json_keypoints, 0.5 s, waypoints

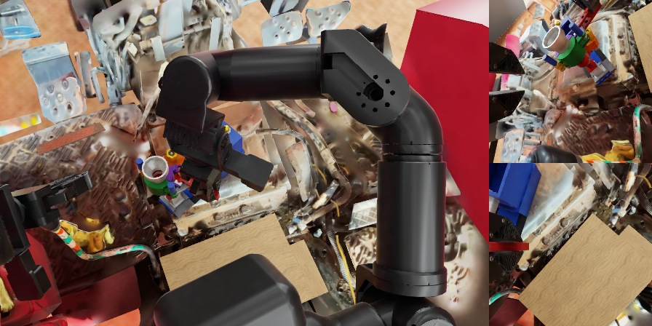R 377 -72 270, 0 -2 -100, -67 74 -1, 10. L 441 151 378, 50 -50 -71, 34 87 -37, 21. Camera 7 4 1167, 41 -16 -90, -38 -93 0
{"right": {"points": [377.4, -70.3, 389.8, 387.0, -83.4, 270.0, 366.8, -61.2, 269.7]}, "left": {"points": [381.4, 210.2, 463.4, 448.2, 168.2, 370.7, 434.4, 132.9, 385.7]}}

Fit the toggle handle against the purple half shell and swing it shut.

{"right": {"points": [387.8, -76.1, 389.3, 395.7, -83.5, 269.4, 379.3, -72.0, 269.3]}, "left": {"points": [381.3, 210.3, 463.4, 448.3, 168.6, 370.7, 434.2, 132.8, 385.8]}}
